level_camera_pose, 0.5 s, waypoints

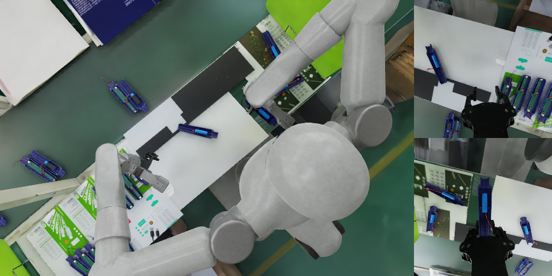R 181 1135 201, 11 99 3, -57 9 -82, 31. L -208 1165 -23, 29 96 -6, -51 9 -85, 49. Camera 1274, 0 100 7, 100 0 0
R545784300511599503443509418031 L448791244529596494449509415049

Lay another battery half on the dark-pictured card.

R562788305525596515498516401000 L465794260540591489462505408050
